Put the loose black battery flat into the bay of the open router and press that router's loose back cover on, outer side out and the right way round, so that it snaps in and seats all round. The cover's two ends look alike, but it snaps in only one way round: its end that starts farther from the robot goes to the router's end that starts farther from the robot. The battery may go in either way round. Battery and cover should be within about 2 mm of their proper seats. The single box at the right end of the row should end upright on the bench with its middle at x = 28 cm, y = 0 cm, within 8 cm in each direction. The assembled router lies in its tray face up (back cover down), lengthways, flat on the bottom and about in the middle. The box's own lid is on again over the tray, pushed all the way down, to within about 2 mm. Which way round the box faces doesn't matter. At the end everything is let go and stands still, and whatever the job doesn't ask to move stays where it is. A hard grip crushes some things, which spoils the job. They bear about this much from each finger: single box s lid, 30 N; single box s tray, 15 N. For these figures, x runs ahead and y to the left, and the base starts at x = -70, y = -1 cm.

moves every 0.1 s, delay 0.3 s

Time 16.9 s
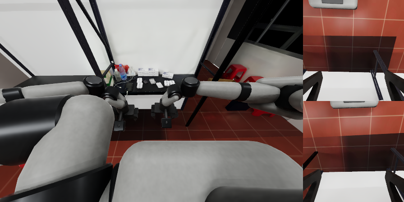C546 R515610319500600500400500503089e600541291 L464610316500600500400500495089e406530259

B519497500
B519497500
B519497500
B519497500
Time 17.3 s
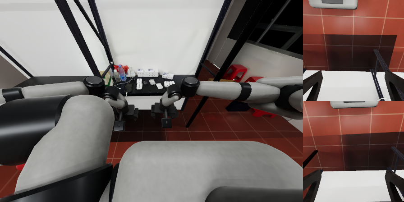C546 R518605318500600500400500502089e604536291 L468605315500600500400500495089e410525258

B519497500
B518498500
B518498500
B518497500
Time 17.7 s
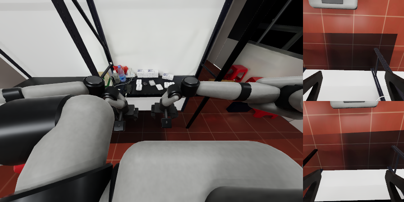C545 R520611321500600500400500502089e605543293 L469611318500600500400500495089e412531261

B519497500
B519497500
B519497500
B519497500
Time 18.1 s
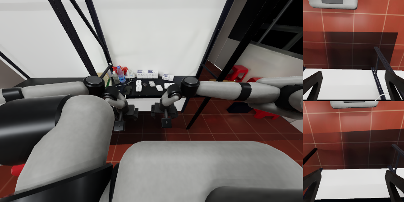C546 R518606319500600500400500502089e603538292 L467606316500600500400500495089e410526260

B519497500
B519497500
B519497500
B519497500
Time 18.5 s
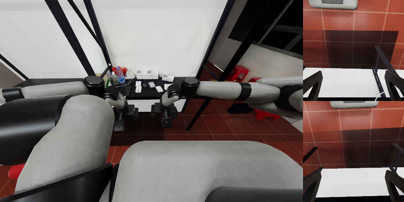C546 R517609319500600500400500501089e603540292 L467609315500600500400500494089e410528258

B518497500
B518497500
B518497500
B519497500
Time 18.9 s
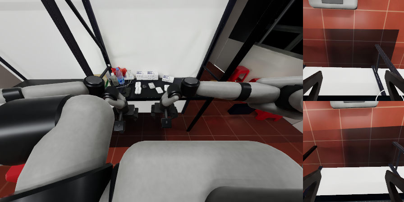C546 R517606319500600500400500502089e602538291 L466606315500600500400500495089e409526259

B519497500
B519497500
B519498500
B519498500
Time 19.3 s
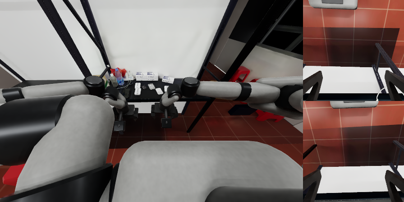C545 R517607320500600500400500502089e602539292 L466607317500600500400500495089e409527260

B519497500
B519497500
B519497500
B518497500
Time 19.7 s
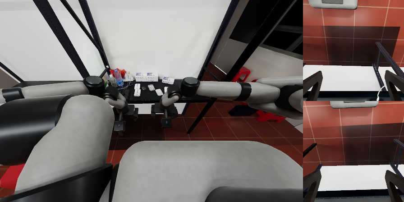C546 R517610319500600500400500502089e602542292 L466611316500600500400500494089e409530259

B518497500
B518497500
B519497500
B519497500
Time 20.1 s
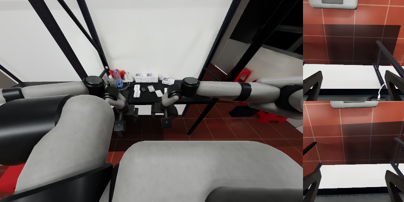C546 R520609319500600500400500503089e605541291 L469609316500600500400500495089e412529260

B519497500
B519497500
B519497500
B519497500
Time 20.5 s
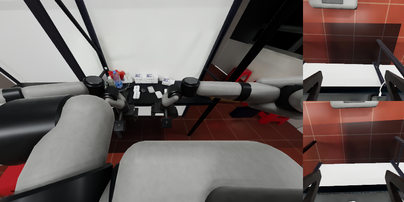C545 R517608324500600500400500501089e603540297 L466608321500600500400500494089e410528263

B518497500
B518497500
B518498500
B519498500
